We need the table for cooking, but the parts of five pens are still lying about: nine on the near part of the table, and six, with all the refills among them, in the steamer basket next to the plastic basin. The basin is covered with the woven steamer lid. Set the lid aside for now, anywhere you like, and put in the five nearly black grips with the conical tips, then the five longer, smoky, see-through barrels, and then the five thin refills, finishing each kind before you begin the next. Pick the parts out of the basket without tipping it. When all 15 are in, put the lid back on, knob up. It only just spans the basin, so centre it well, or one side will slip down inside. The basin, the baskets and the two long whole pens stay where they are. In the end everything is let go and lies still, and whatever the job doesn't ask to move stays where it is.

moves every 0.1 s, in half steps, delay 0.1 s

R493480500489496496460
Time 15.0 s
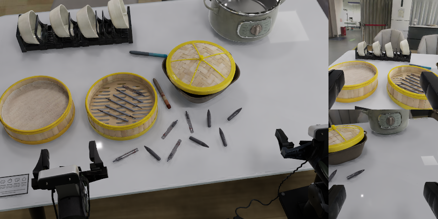C554 R587709387480531593598507519089 L447691365481497598598500519090

R487460502477492492460
R474444519468486487460
R464428539468484487471
R458432557472484486484
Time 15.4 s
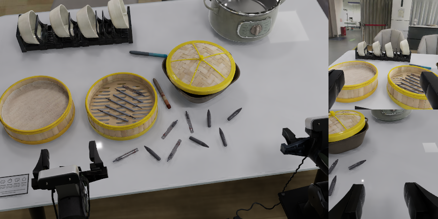C554 R585707388478547586597505522037 L447691365481497598598500519090

R453436568476486488495
R456442571480488490500
R457444572484490489500
R455444574487490490500
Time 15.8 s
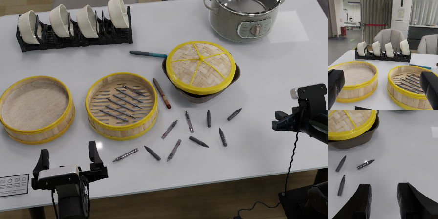C554 R578700397475563574596503529027 L447691365481497598598500519090

R451444575487490492500
R468454554494494495500
R469454551495492494500
R462454556494492495500
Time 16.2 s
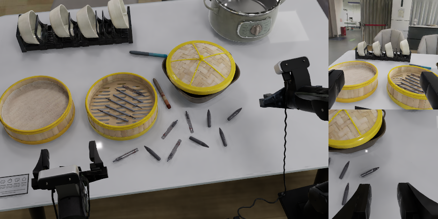C554 R572697407476571566595502532027 L447691365481497598598500519090

R451444567492490493500
R465450549498492497500
R463454548498492497500
R459454551495492496500
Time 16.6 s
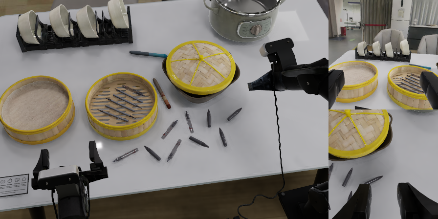C554 R566694416476577560593501536027 L447691365481497598598500519090

R450448563495492496500
R462452543499492498500
R461456542499492498500
R456458548498492497500
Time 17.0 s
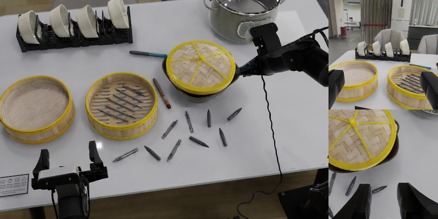C554 R559693425476581554592501539027 L447691365481497598598500519090

R446454558496490495500
R463454538500492497500
R464458535502492499500
R457462540502492499500
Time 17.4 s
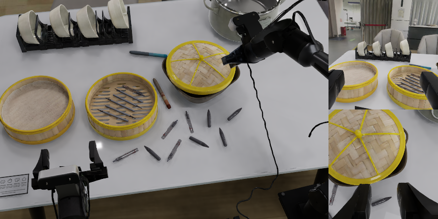C554 R552694434477585548590500543027 L447691365481497598598500519090

R446462551500492497500
R461458532503494500500
R463462528503494500500
R460464533503492500500
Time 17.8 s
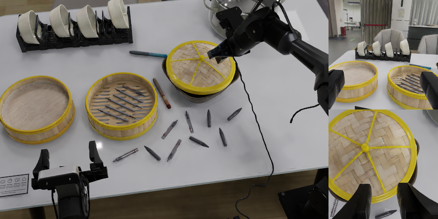C554 R544698442478588543589500546027 L447691365481497598598500519090

R451468542503492500500
R465458526506492501500
R469456518507494502500
R471452514507494502500
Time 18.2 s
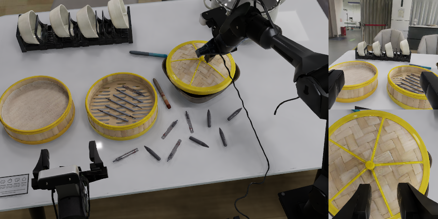C554 R537705449479590539588500548027 L447691365481497598598500519090

R472448516508494504500
R477446512508494504500
R486436505508496504500
R487430502509496506500
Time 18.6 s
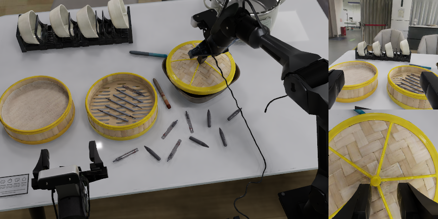C554 R533710453479591537587500550027 L447691365481497598598500519090

R488430501509496506500
R490434500509496506500
R490432500511496504500
R493424498511496504500
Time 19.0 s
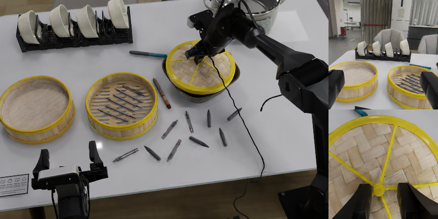C554 R531712455479591536586500551027 L447691365481497598598500519090

R493428498511496504500
R493432498508496504500
R493434498508498504500
R496434495508498504500
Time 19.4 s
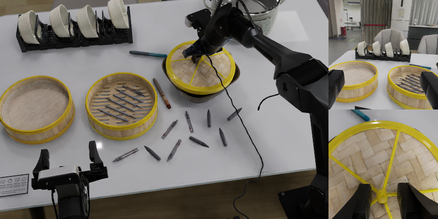C554 R529712456478590537586500551027 L447691365481497598598500519090

R501434492507498502500
R502432489507498502500
R503434488507498502500
R503434488507498502500
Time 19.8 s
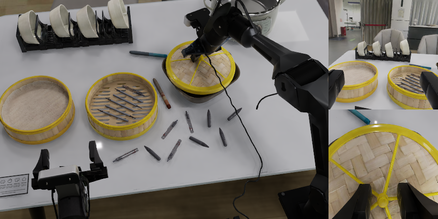C554 R528712457478590537586500551027 L447691365481497598598500519090

R503432488507498502500
R503438488507498502500
R501440494508498504500
R500450503509500506500
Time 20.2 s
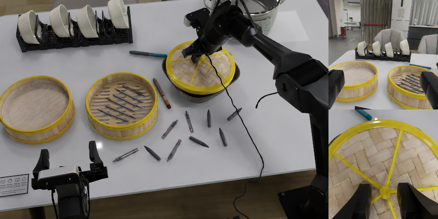C554 R529710455478591536585500552027 L447691365481497598598500519090

R501470504507500502500
R501492504
R502502503
hold
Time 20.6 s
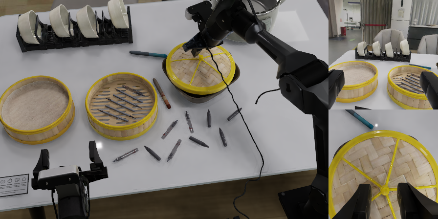C554 R528704455477589539585500552027 L447691365481497598598500519090

hold
R501512502497500500500
R501522502
R500530500495500496500
R499536498493500498500
R499536498493500498500
R500534500493500498500
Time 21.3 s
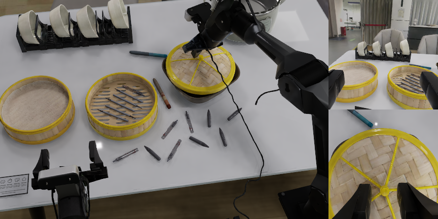C554 R528706455477590538585499552027 L447691365481497598598500519090

R499534498493500498500
R499532498495500496500
R499530498495500496500
R500530497493500498500
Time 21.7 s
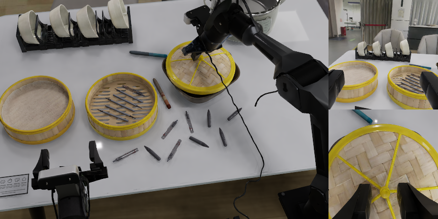C554 R528709455478591536585499553027 L447691365481497598598500519090

R502524499
R500520497
R499514498
R500512497
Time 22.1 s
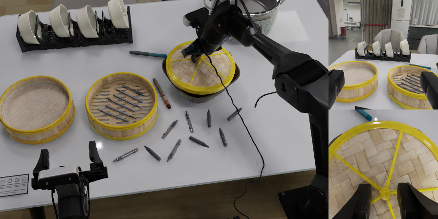C554 R528711455479591535585499553027 L447691365481497598598500519090

R500512497
R500512497
R500510497
R500508497
R500506497
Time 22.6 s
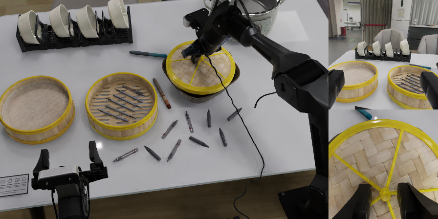C554 R528712455479592535585499553027 L447691365481497598598500519090

hold
R502502499500500500473
R502502499500500500473
R502502499500500500488
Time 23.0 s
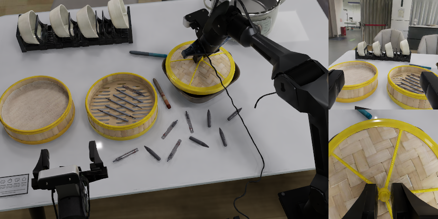C554 R528712455479592534585499553012 L447691365481497598598500519090

R500502500500500500490
R500502500500500500490
R500502500500500500490
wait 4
R500486500500504500490
R500470500500508500490
R503460498500510500490
R504452499500512500490
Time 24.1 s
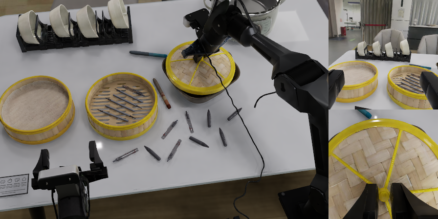C554 R529711455480592534586500551012 L447691365481497598598500519090

R512454503503512500490
R519456506503514500490
R531466504504514499490
R538466504506514501490
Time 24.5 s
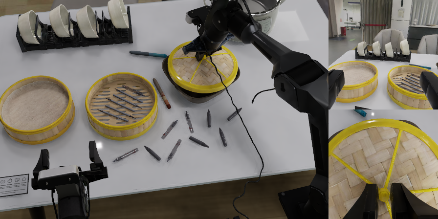C554 R530709454483593532589501546012 L447691365481497598598500519090

R554466505506514501490
R564470509507516500490
R576474511508516501490
R580476510508516501490
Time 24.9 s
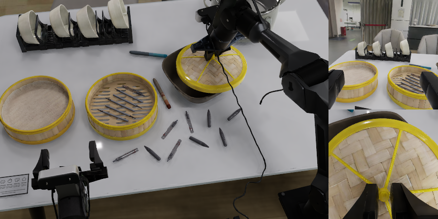C554 R538707452486594532592500539012 L447691365481497598598500519090

R587476509508516501490
R592476509508516501490
R569478508507510500490
R569480508507508500490
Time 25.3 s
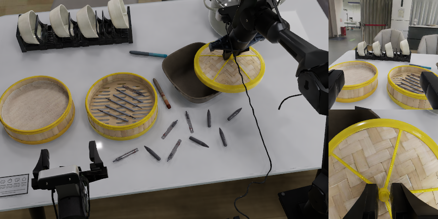C554 R552706452489593534595500531012 L447691365481497598598500519090

R573482507506508501490
R573484507506508501490
R580484507506510501490
R582484506507510502490
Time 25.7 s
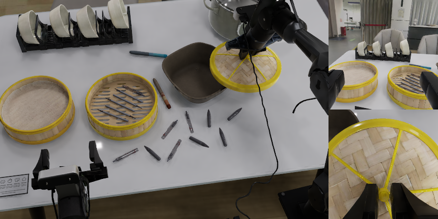C554 R563706452491593535596499526012 L447691365481497598598500519090

R586486505506510501490
R588492507506508501490
R588500507506508501490
R585506506506508501490
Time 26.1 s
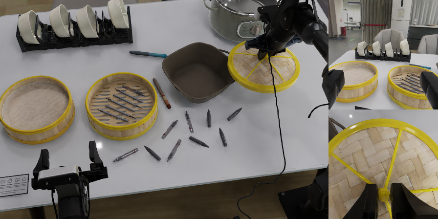C554 R577705451493593536598500521012 L447691365481497598598500519090

R573526507506508501490
R563544507506508501490
R553554507506508501490
R537560510506510501490
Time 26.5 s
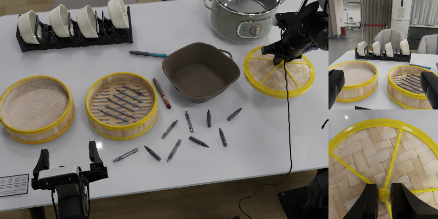C554 R589711450494593537599500517012 L447691365481497598598500519090

R522560513506510501490
R511558514506508501490
R508544514503506500490
R507536512503508500490
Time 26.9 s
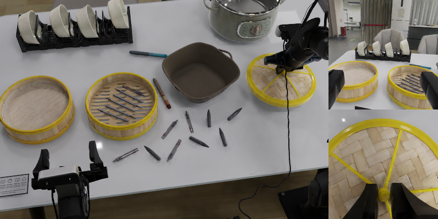C554 R592720449495592539599500513012 L447691365481497598598500519090

R507532512503508500490
R504532512503508500490
R504530512
R504526512
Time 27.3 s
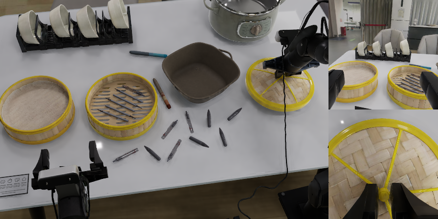C554 R593725449496592539600501509012 L447691365481497598598500519090

R503524510502504499490
R501522512502506499490
R500522510502506499490
R500518510
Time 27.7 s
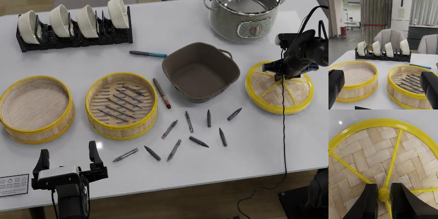C554 R593728449497592540600501506012 L447691365481497598598500519090

R500514510
R498508511
R498506511
R497504510
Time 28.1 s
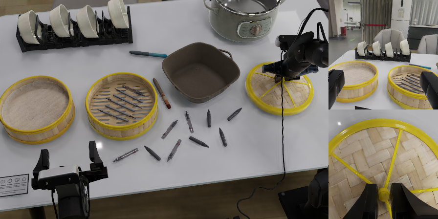C554 R593730449498592540600501504012 L447691365481497598598500519090

R497504510
R499502508
R500502507502500499516
R499500506502502499516
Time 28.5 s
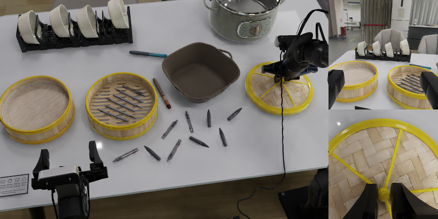C554 R593730450498592540600500505013 L447691365481497598598500519090

R498500504500502500512
hold
hold
hold
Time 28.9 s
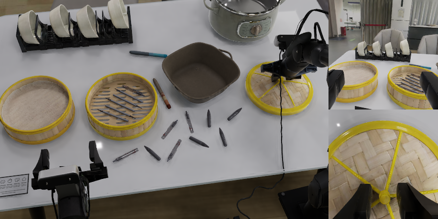C554 R593730451499591541600500504026 L447691365481497598598500519090

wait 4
R502488499503500500500
R502476499506500501500
R502462499508500501500
R502452499511500502500
R485466484507498500500
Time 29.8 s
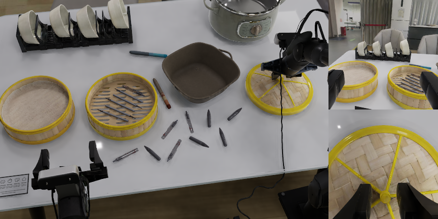C554 R593727451498590543600499505026 L447691365481497598598500519090

R471484472500494497500
R451502455494490495500
R438510444490484493500
R434510439488482491500
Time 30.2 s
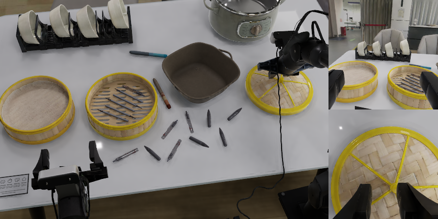C554 R588724448498590544600498510026 L447691365481497598598500519090

R436510438487482490508
R436512438487480490508
R436512435486480488500
R454512449488486491500
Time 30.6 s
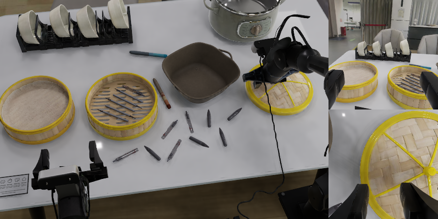C554 R576725439497592539597493522033 L447691365481497598598500519090

R457512450488486491500
R452514446487482490500
R445516437486478488500
R457514447487482490500
